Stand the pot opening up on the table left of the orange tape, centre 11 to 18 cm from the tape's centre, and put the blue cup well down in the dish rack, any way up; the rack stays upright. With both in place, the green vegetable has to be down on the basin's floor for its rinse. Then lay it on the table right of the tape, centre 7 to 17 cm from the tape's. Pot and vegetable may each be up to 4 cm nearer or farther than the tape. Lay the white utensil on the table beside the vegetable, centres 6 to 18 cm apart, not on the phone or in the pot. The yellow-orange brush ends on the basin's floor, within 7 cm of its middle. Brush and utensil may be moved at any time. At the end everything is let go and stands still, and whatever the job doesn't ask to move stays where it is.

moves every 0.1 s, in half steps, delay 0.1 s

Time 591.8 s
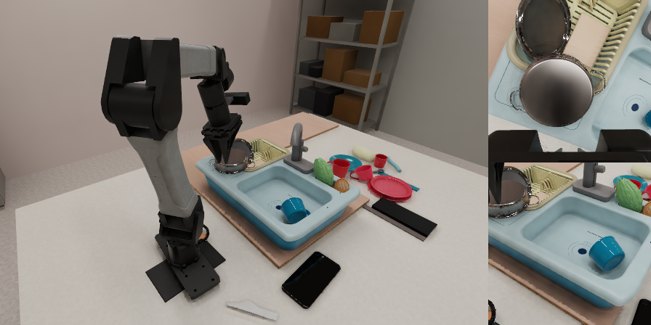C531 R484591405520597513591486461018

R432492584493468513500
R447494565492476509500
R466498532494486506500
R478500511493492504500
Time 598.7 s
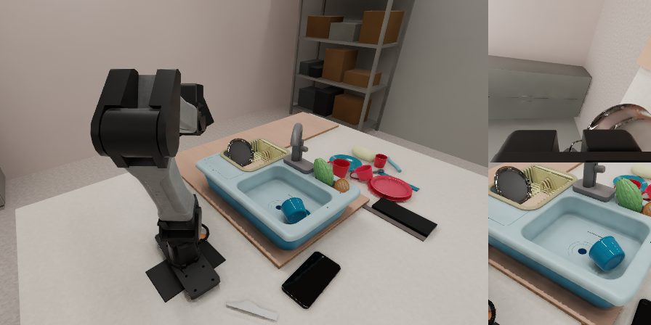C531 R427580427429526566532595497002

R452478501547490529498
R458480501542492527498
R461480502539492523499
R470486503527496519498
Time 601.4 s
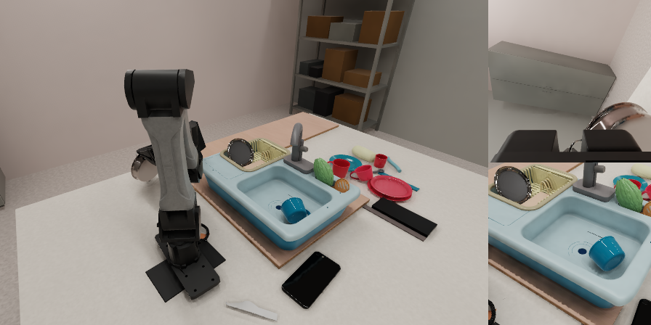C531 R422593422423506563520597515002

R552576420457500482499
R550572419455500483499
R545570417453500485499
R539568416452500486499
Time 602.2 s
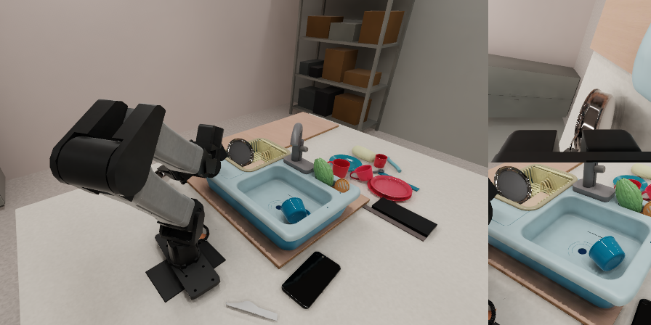C531 R440600409434533568540591494001

R544550408450508476499
R550556407446516469499
R558558406442522462499
R562564411438528457499
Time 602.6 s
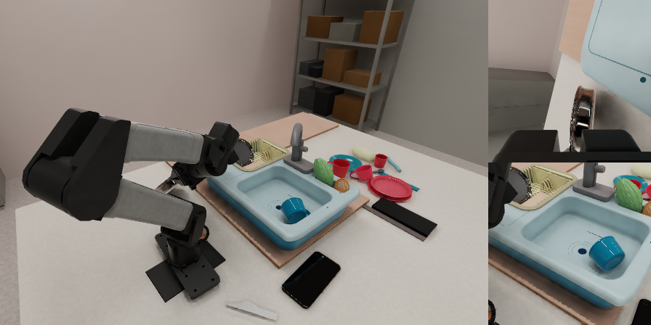C531 R450604401448552567552582476001

R566570418435534453499
R555578428440534456500
R549584436446536456499
R523576447457524470499
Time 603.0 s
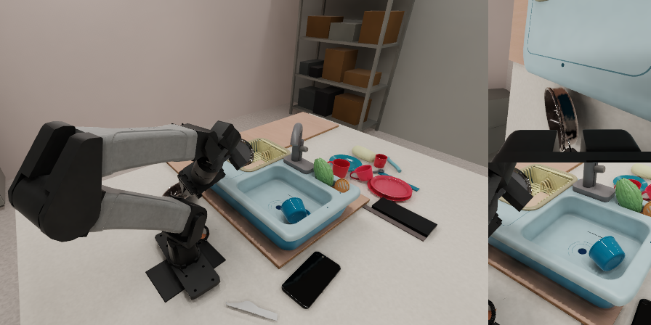C531 R460611393474575560563561451001

R501576451463512482499
R498558461469508495499
R499542469477506499499
R501528477483506499499
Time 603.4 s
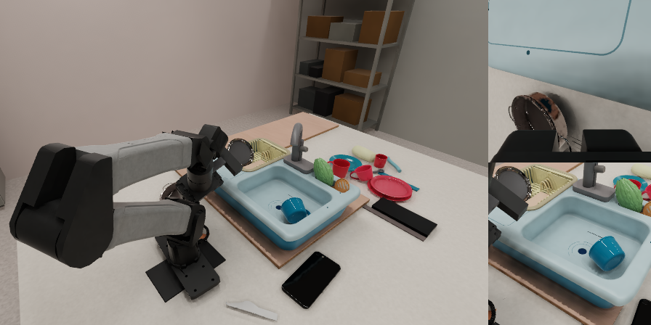C531 R461617390485584553566548443002

R499524477485504500499
R498522480488502502514
R497522478488502502512
R496520480488500502511
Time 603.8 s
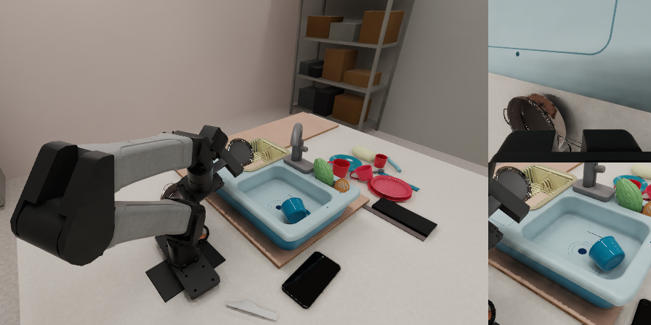C531 R461619389487585551565546440010

R495512485492500502500
R495506491
R496502493
R496500495
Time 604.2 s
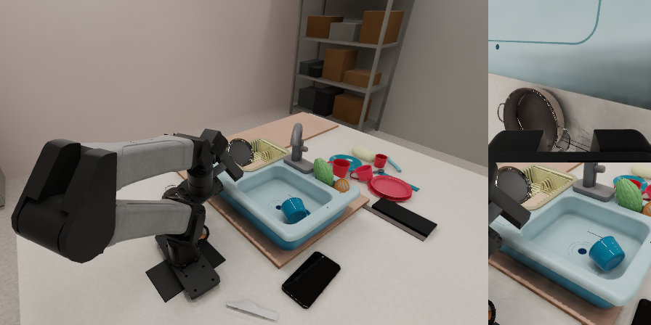C531 R461621387487587548565544438012

hold
hold
hold
hold
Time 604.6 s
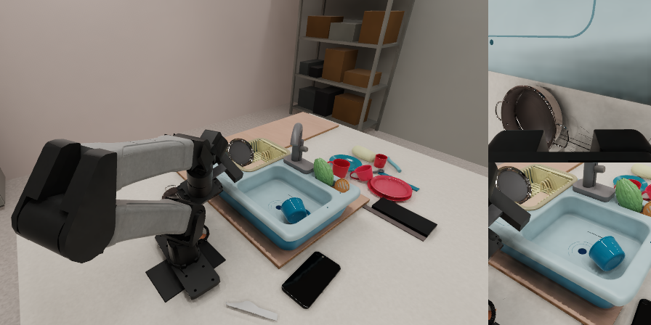C531 R461621387487587547565544437012

hold
R514476485479504486500
R528452470457508470500
R560410490458512453506
R588384514466516439506
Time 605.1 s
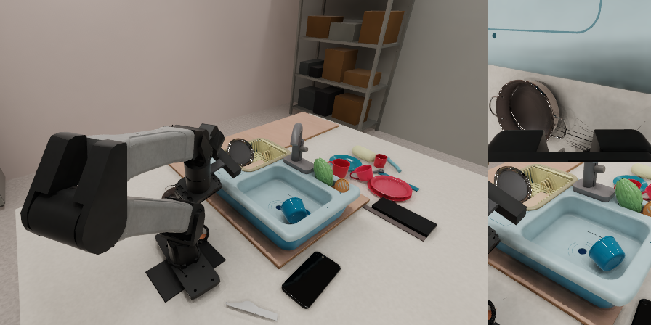C531 R462617385491593537569532435014

R635390529493532431515
R669406530512542425512
R690422517521548422519
R700422514525550419511
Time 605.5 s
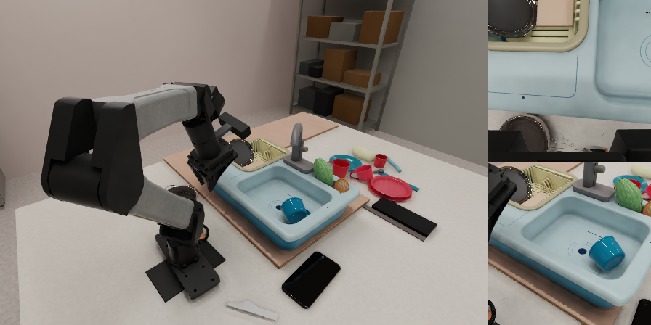C531 R479601389524592532564510424034

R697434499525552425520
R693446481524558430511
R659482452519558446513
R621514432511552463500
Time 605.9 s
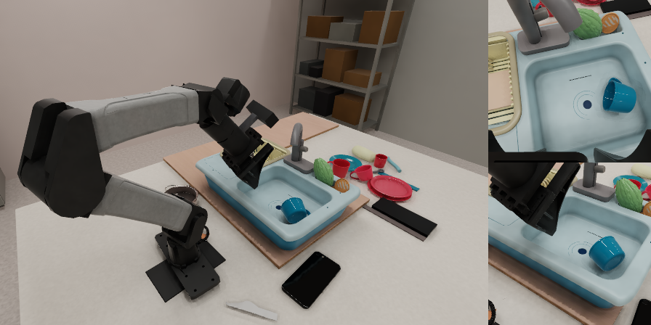C531 R507596386560575526539501408057

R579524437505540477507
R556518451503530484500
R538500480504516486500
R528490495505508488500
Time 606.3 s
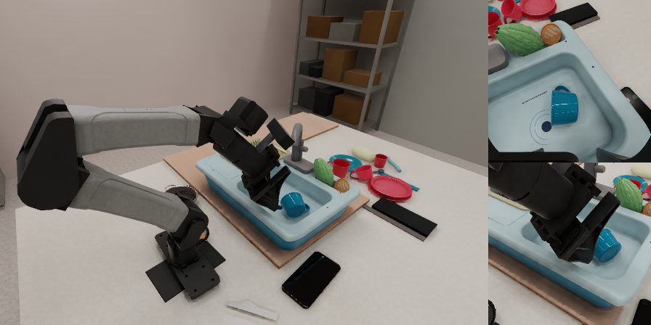C531 R517602375570571511517499401064

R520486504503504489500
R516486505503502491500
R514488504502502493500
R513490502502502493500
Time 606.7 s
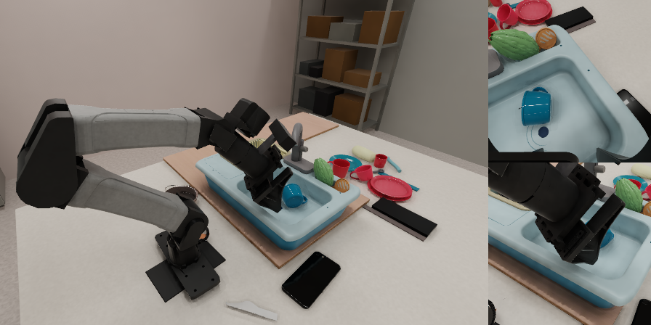C531 R518602374572569511515500401064

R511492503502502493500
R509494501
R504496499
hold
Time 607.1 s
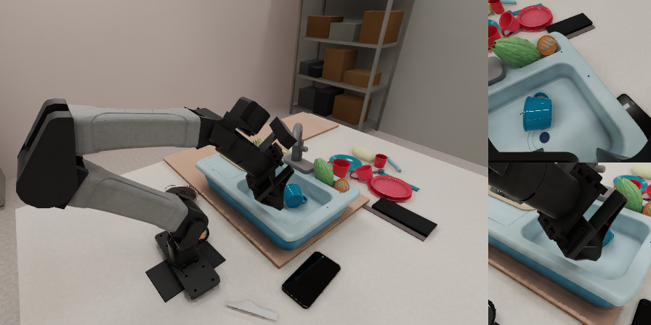C531 R520600375574567511514500401064

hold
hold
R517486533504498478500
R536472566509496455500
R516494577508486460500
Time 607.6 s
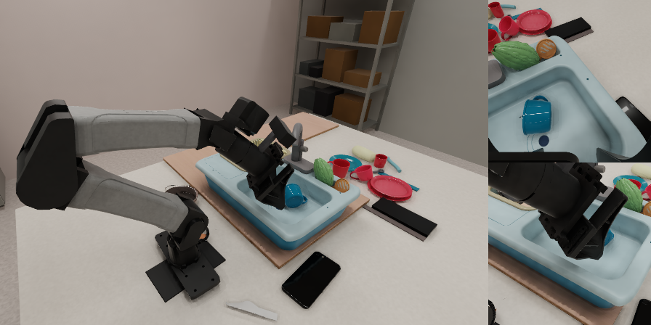C531 R521600376577563511516499401064

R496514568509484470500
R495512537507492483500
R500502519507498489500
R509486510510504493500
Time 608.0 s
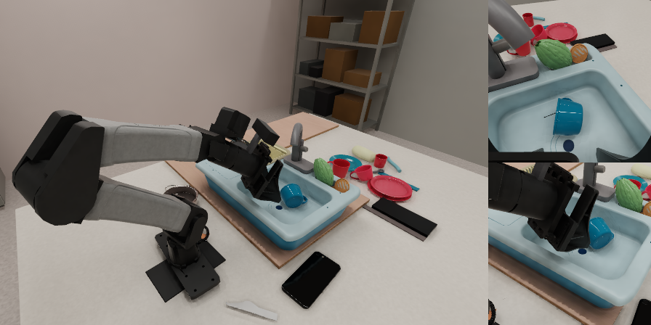C531 R520604386582553521526496404064

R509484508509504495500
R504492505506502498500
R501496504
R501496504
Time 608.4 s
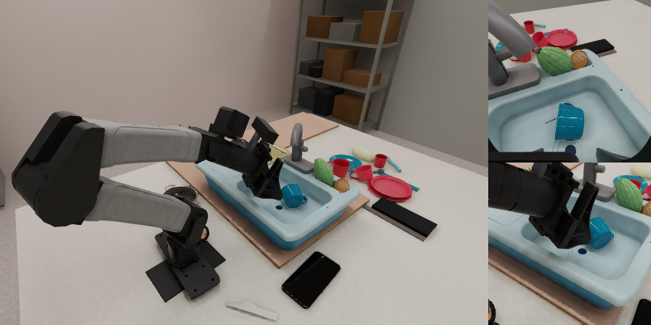C531 R520602386584550521525498403064

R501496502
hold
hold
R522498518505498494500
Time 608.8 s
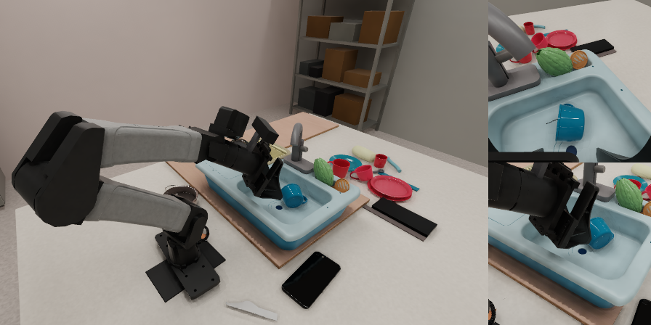C531 R521602387584550521525499403064

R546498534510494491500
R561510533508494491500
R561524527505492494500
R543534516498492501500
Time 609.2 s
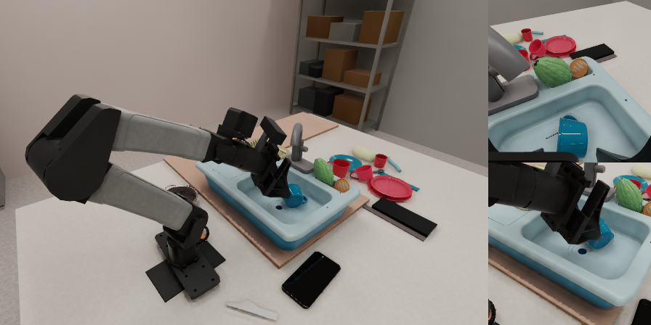C531 R527604389585548520522501403064

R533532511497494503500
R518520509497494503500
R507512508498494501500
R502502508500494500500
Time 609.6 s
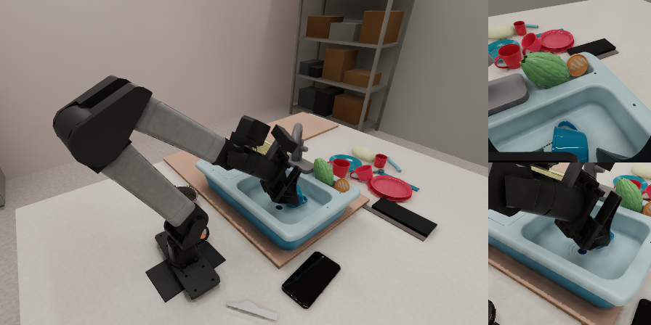C531 R532609389585550519522500402064

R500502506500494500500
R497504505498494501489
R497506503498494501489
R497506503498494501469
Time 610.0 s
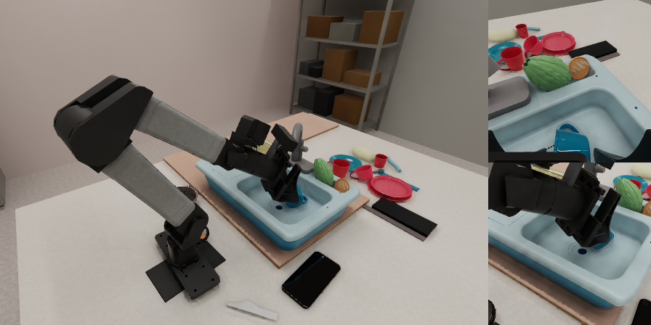C531 R532608390585549520522500403052

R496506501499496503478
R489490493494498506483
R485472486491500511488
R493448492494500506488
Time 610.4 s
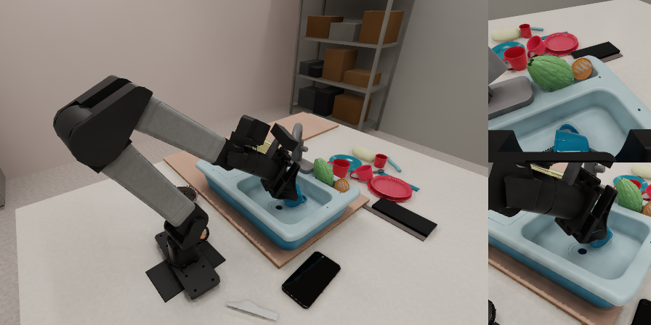C531 R532608390584550521525500403039

R504428501502500499488
R505446503
R499470498
R496490495
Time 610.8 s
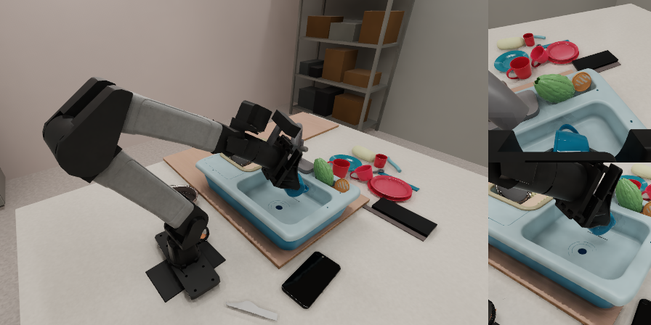C531 R533600391585549522525501403039

R496492495
R499488498
R500486500
R502486499
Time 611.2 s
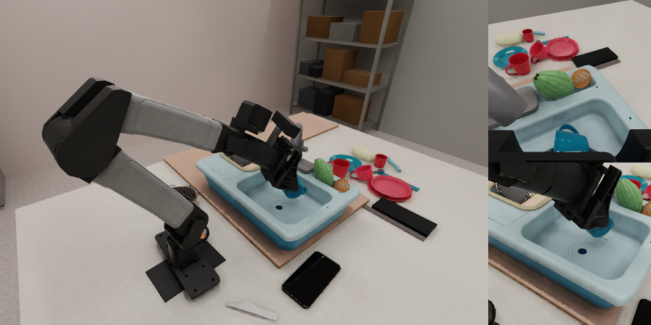C531 R532600390583551522525500403039

R503486501
R502492499
hold
hold
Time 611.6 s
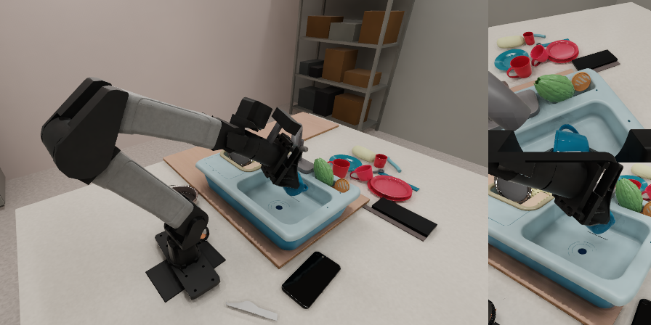C531 R532598390584550522525500403039

hold
R480496502494510506490
R458492505488520514490
R438468549488520516490
